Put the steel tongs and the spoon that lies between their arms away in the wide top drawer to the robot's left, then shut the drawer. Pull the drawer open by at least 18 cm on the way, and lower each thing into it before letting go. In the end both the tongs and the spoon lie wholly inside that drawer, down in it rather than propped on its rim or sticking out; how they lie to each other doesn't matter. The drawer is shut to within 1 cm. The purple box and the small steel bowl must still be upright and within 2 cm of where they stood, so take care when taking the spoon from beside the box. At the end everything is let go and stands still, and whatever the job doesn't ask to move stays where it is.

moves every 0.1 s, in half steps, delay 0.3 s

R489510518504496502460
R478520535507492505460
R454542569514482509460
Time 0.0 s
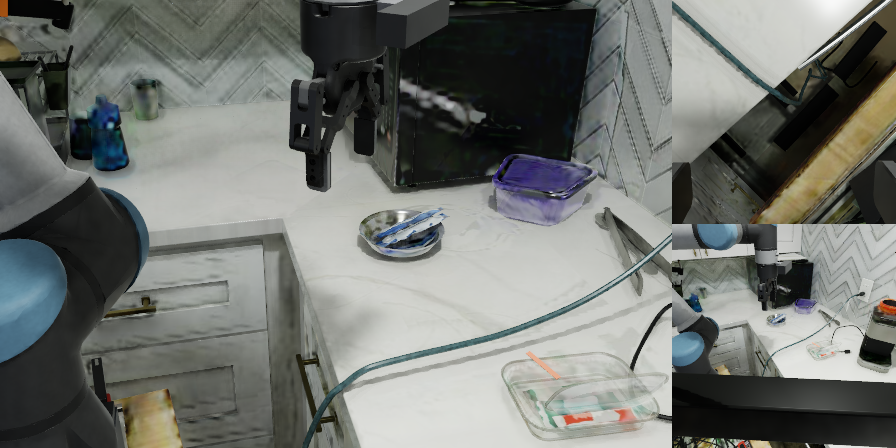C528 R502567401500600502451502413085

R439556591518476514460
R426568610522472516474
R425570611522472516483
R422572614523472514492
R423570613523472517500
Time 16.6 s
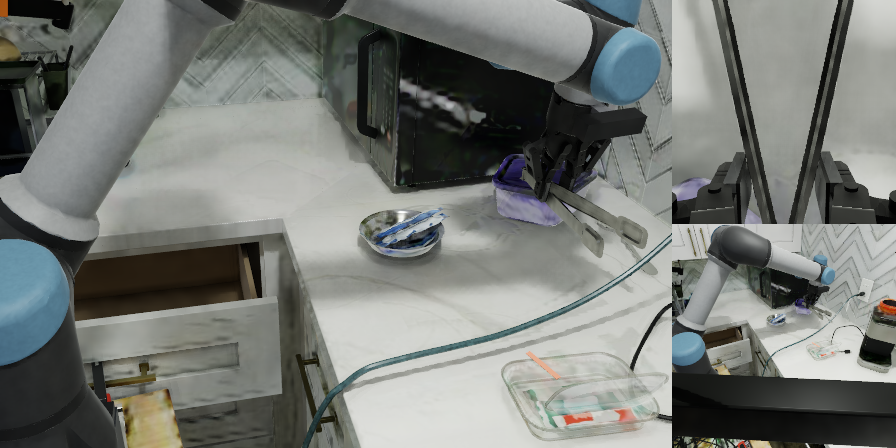C528 R574610483494598518408501461031

R341504504502456499490
R342506505502454499490
R342508505502454499490
R342510505500454500490
R342510505502454499490
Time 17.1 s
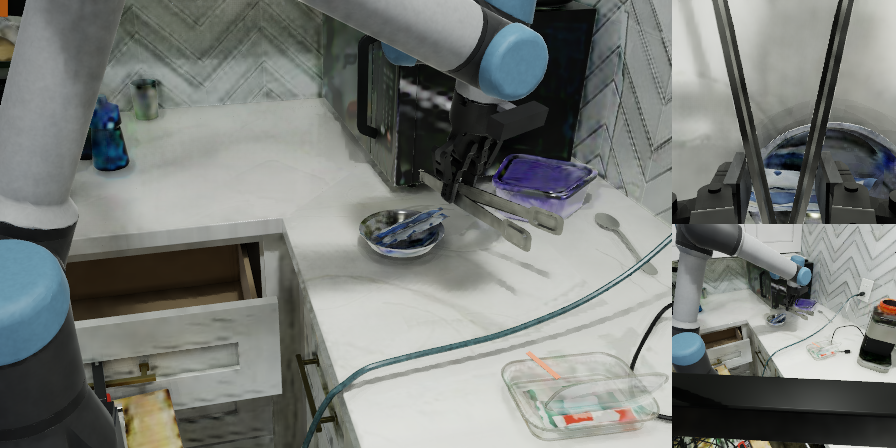C528 R539610483489598516426503433031

R344510504502454499490
R344510504502454499490
R341510504500454500490
R343510503502454499490
R343510503502456499490
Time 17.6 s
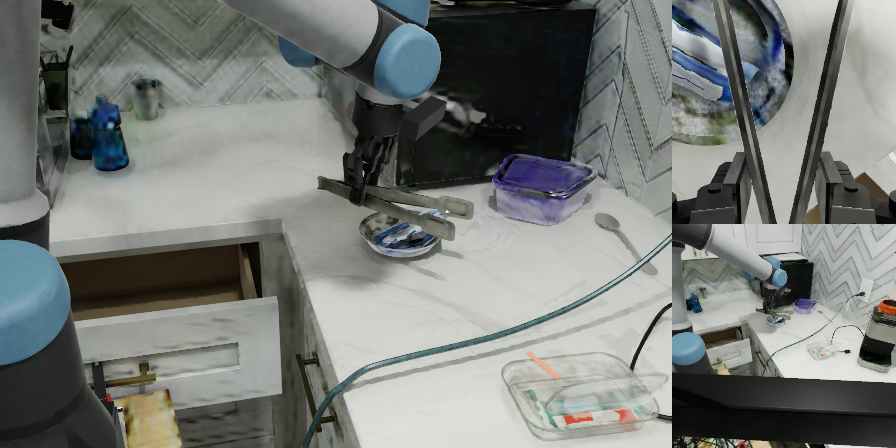C528 R503612484485598513455505411031

R343510503502456499490
R343510503500454500490
R343510503500454500490
R344518501502452499490
R344526501502450499490
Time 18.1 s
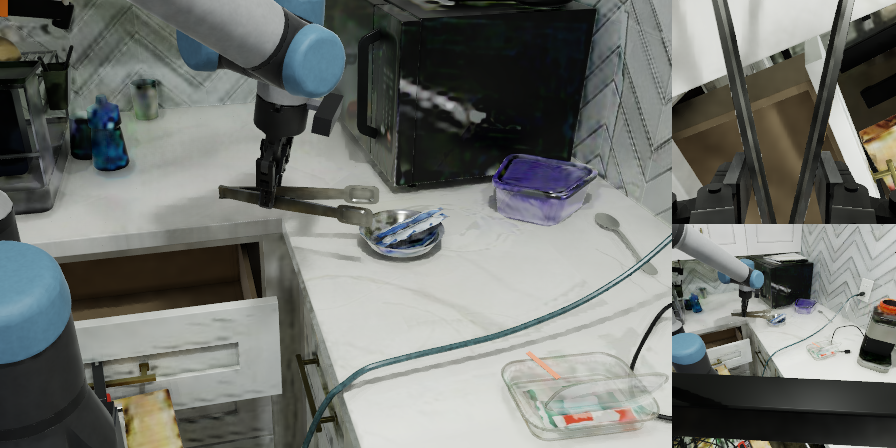C528 R468613485482598508489506401031

R358548499500462497490
R370562500499476498490
R393588496499492498490
R407602497
R434594494
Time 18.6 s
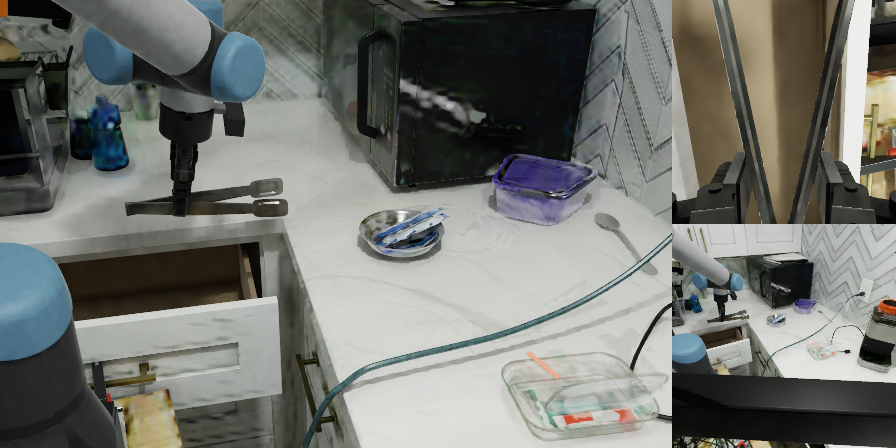C528 R438618486482598504519508402031

R451574495
R475538496
R485520495
R495506494
R496506495
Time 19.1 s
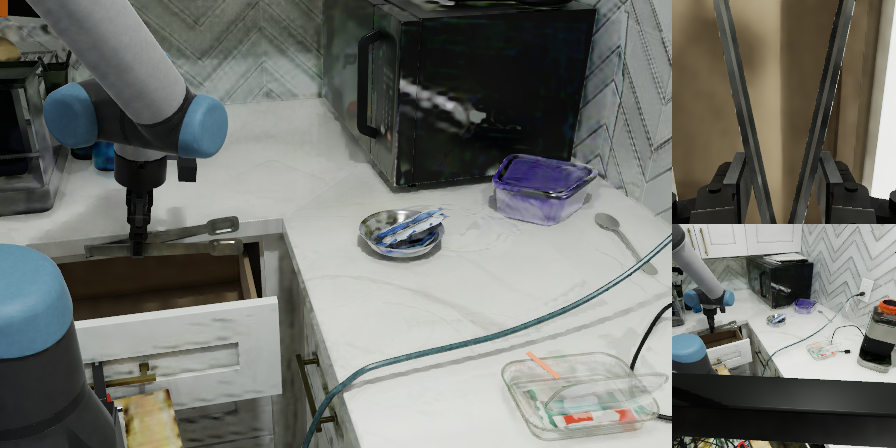C528 R421636486482598504522508403031

R497506497
R497506497
R497504497
hold
hold
hold
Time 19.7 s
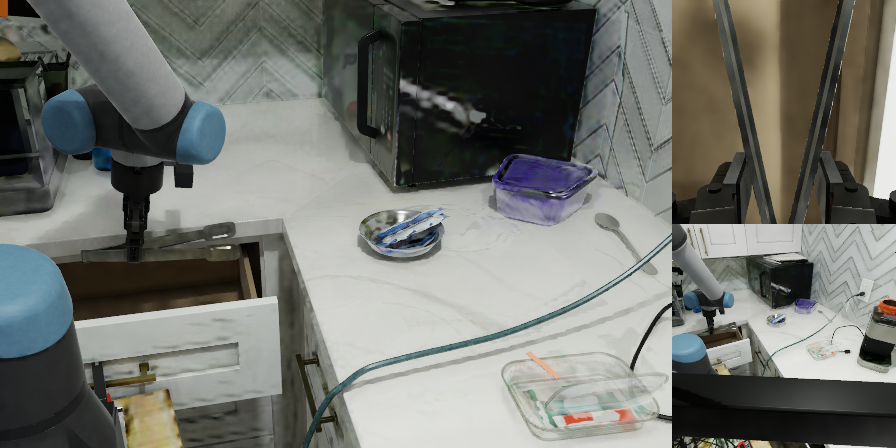C528 R420637486482598503522507403031

hold
R500524497
R500546497
R502576496
R502586496
R502594499
R500590503
R499578508
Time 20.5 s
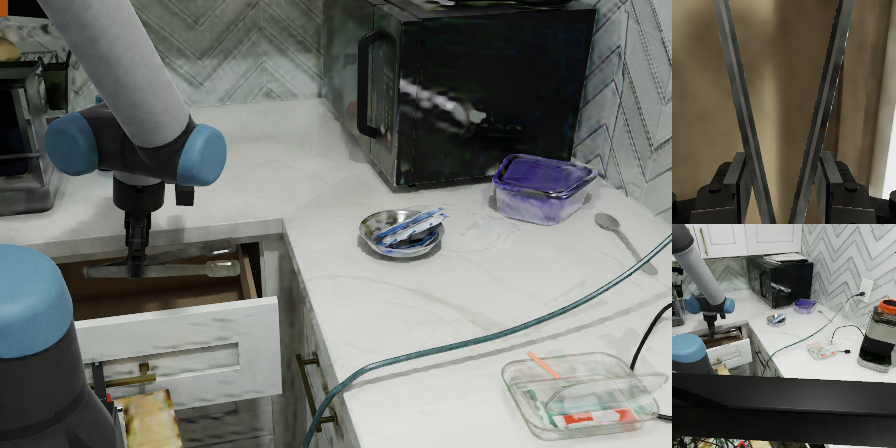C528 R420649485482598503522507403031

R498566510
R498550513
R498542513
R499536514
R499534514
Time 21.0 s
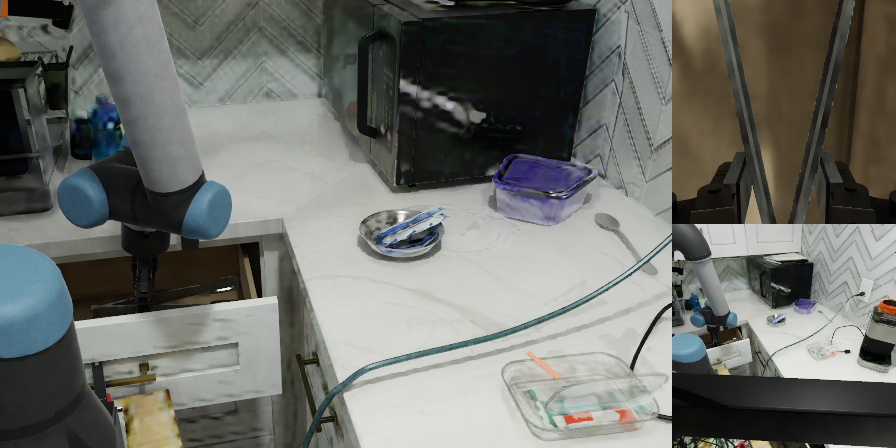C528 R420666487482598503522507403031

R499532520
R497532524
R495536528
R494540529
R496546522
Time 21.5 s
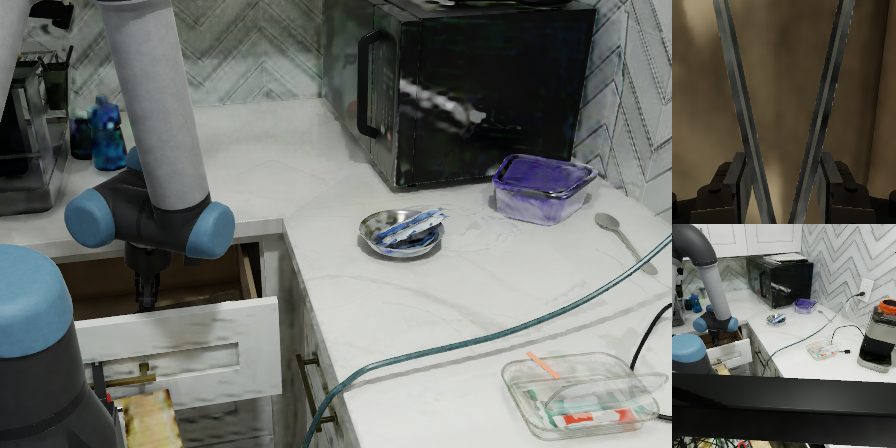C528 R419673490482598503522507403031

R498550515
R501554507
R501554504
R501544504
R501534504
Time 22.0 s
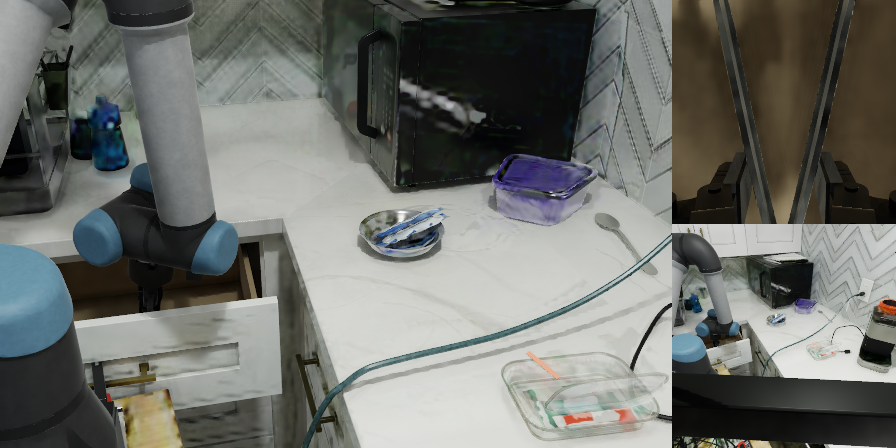C528 R418684494482598503522507403031

R501516504
R501506502
R503500503
R503500503
R503500503
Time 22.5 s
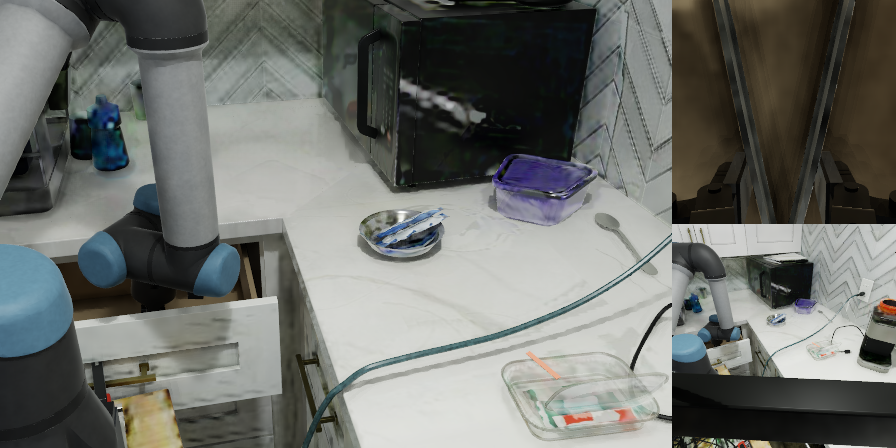C528 R418691494482598503522507403031

hold
hold
R501498502501500502514
R500498503501500502514
R500500503500500500514
R500500500500500500510
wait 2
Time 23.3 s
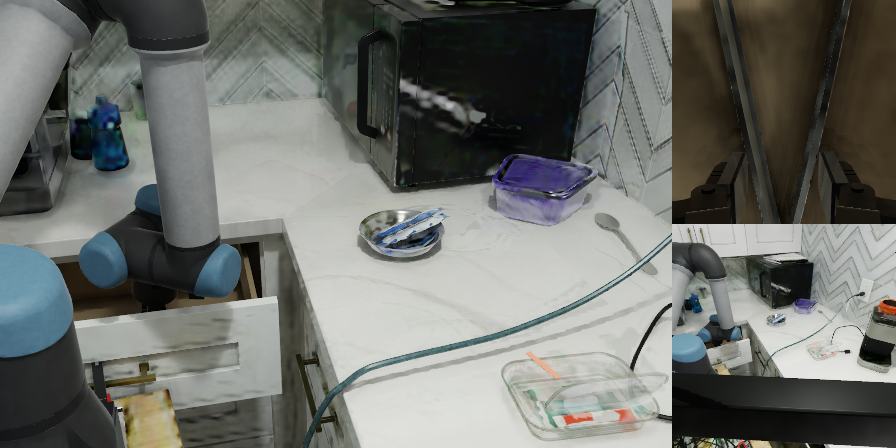C528 R418691494482598503522507403045

hold
hold
R500480500
R500460500
R500440500500500500483
R500436497500500500483
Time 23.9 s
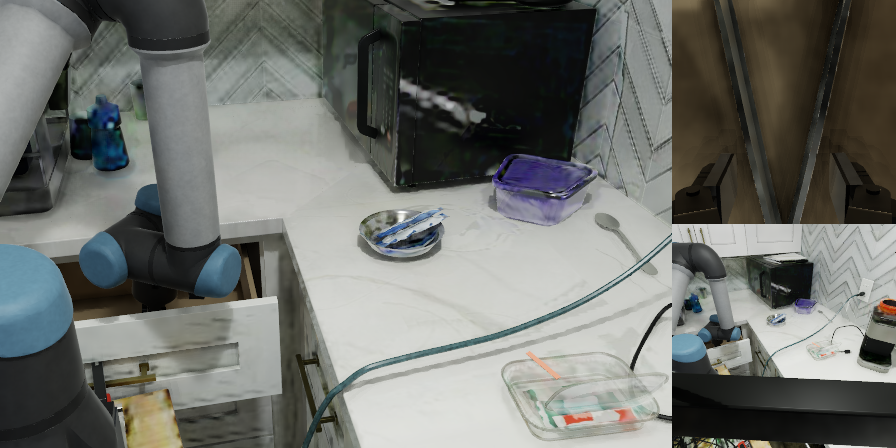C528 R418690494481598503522507403045

R502438487500500500484
R504442480
R506452473
R507460475
R506462476
